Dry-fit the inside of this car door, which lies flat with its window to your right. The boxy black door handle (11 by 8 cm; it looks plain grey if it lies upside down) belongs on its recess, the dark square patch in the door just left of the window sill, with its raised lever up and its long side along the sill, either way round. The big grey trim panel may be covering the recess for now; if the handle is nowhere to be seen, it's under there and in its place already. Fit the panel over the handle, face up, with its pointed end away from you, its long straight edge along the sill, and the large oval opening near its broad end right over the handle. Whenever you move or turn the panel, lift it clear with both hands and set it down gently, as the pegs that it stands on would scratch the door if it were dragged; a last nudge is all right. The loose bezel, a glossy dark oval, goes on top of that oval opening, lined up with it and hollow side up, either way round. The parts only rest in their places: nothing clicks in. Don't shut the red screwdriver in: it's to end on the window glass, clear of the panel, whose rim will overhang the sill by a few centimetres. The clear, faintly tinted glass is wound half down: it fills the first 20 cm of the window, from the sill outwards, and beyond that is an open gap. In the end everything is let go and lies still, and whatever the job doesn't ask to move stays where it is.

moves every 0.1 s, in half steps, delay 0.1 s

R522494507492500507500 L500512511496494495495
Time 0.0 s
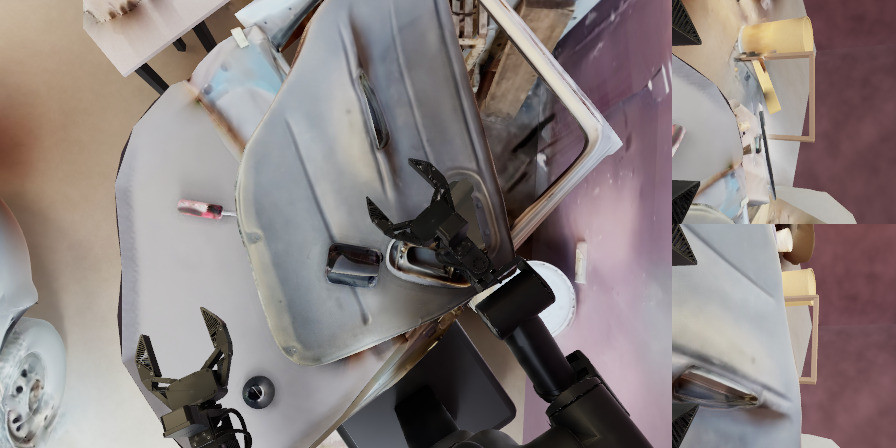C587 R518768288435524572574501567103e610762173 L427738225460528587591500542103e483766116

R542488515482498515500 L498522524494490489500
R584476531472500523500e529494521 L502532546491484482489
R609468543462500531500e537492538 L500542558487476477491
R627472556462500531500 L507538572489478474486e494488606
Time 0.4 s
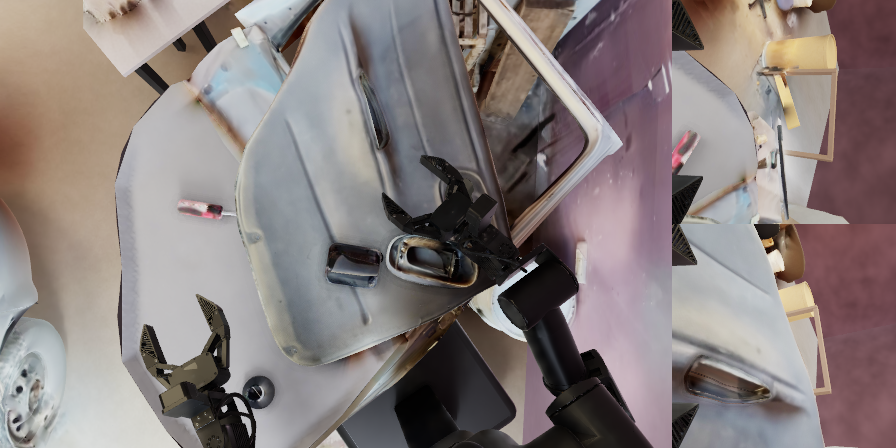C587 R526766289428527564570525567103e612761175 L425745229453539580585496552096e484766126

R626478558463500533500 L504538569489478474490
R624492561460502531482e533488567 L488548562486472473486
R623500564460502531482e545480577 L489556564483470470490e454476561
R622520566462500529463 L498558569483472470486e457472563
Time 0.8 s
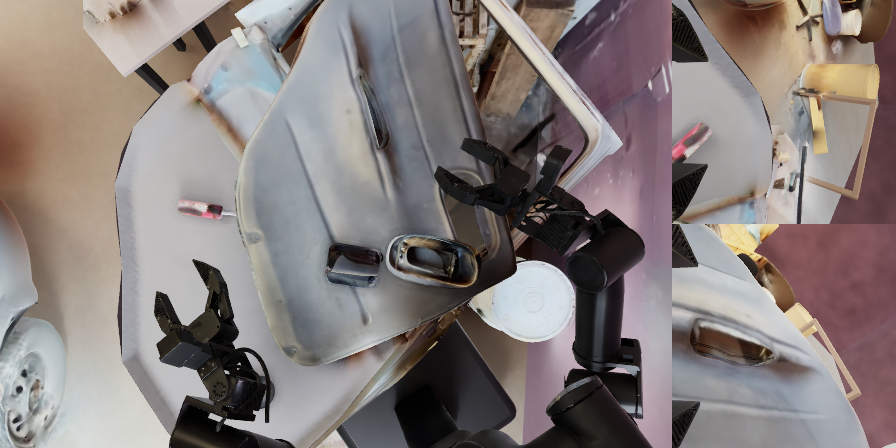C587 R548763298420526554557560556097e618759187 L426754241449554567573486567081e481763142

R615528564461500533472 L497554567482476475490
R611532564459500534473 L500550564483478476488
R605534562459500532485 L502546565485476476492e466462559
R582538551468500524492 L502546565485476476495
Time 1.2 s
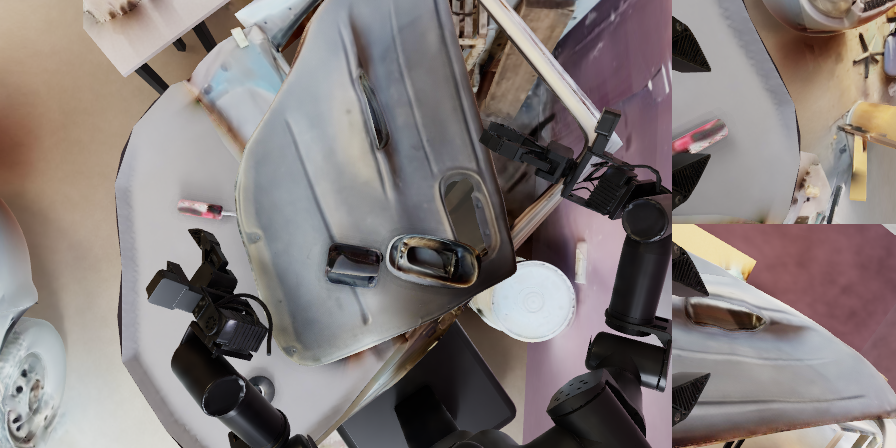C587 R570769309413520545539585536061e626753203 L425766254450571549555482582067e475757154

R558544536477500519500 L497546563484476478500
R521558516484498510500e516470537 L500544564485476476500
R500562506492500503500e502488518 L499544562485476476500
R486566497 L497530550488482483500
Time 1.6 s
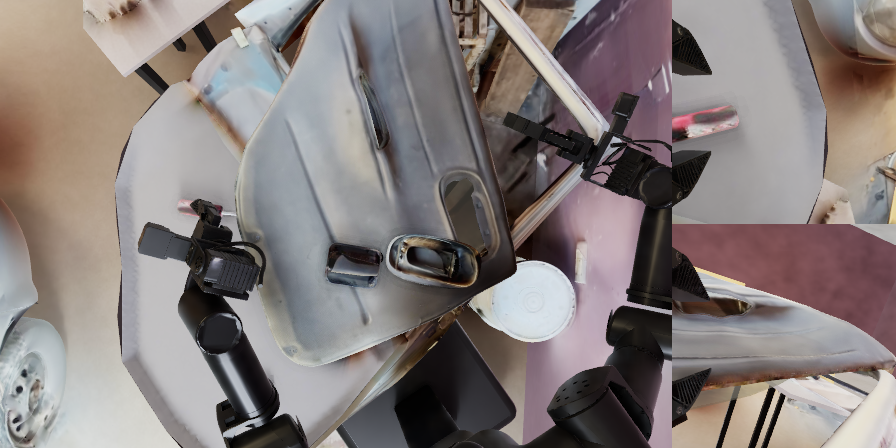C587 R580778316411516542528593524056e631745214 L425778265457585532536484592064e469748166

R485564495 L497518537490488489500
R488538496 L497506522496494495500
R492514496 L497496510
L501496504
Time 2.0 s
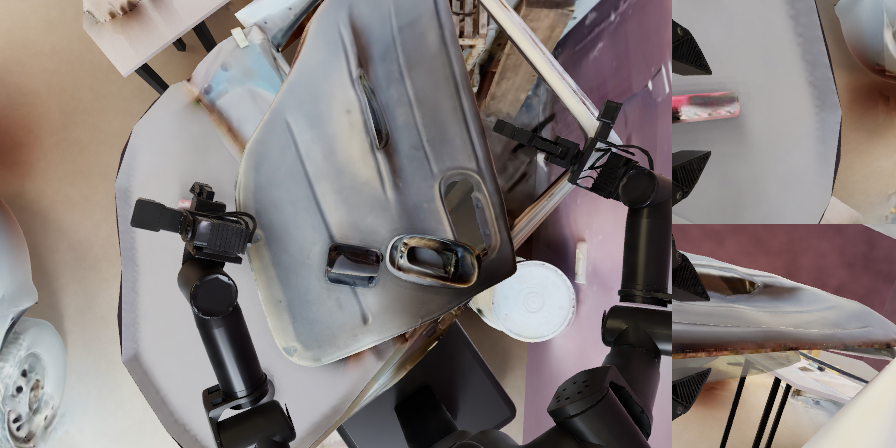C587 R578787315411517542528593523056e629746215 L424782271461589524527487595064e465739174

hold
hold
L501512502495496498500
L503522501489492498500
L503538501482488496500
